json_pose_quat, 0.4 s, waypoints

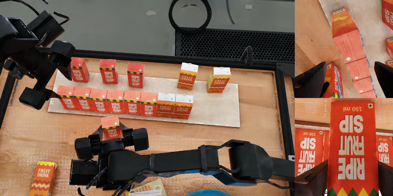R 105 85 73, 84 21 -51, -25 97 0, 46. L 184 218 139, -2 -31 -95, 94 -33 9, 54. Camera -160 -30 848, 42 2 -91, 8 -100 1
{"right": {"position": [0.105, 0.085, 0.073], "rotation": [0.493, -0.108, 0.861, 0.063], "gripper": 0.046}, "left": {"position": [0.184, 0.218, 0.139], "rotation": [0.122, 0.809, 0.567, -0.098], "gripper": 0.054}}

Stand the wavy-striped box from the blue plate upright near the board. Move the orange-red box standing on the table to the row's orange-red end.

{"right": {"position": [0.104, 0.085, 0.073], "rotation": [0.492, -0.103, 0.862, 0.068], "gripper": 0.074}, "left": {"position": [0.172, 0.176, 0.156], "rotation": [0.114, 0.965, 0.231, -0.037], "gripper": 0.055}}
